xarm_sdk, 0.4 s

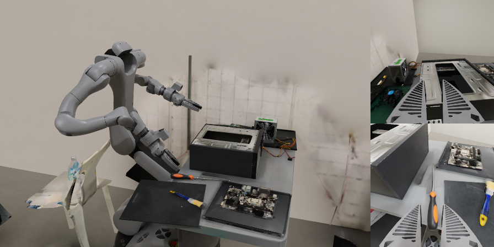R 384 -166 80, 65 18 -74, 27 -96 0, 51. L 367 256 272, 94 -2 -35, -2 -100 -1, 40. Camera 955 -1606 884, -32 88 -34, 94 34 0
right.set_servo_cartesian([384.0, -165.6, 79.6, 179.8, -42.2, 15.9])
right.set_gripper_position(365)
left.set_servo_cartesian([367.0, 256.5, 272.2, -177.6, -69.5, -3.6])
left.set_gripper_position(287)

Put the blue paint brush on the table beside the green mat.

right.set_servo_cartesian([382.1, -166.4, 83.3, 179.7, -42.2, 15.9])
right.set_gripper_position(374)
left.set_servo_cartesian([366.9, 256.3, 272.0, -177.5, -69.5, -3.7])
left.set_gripper_position(300)
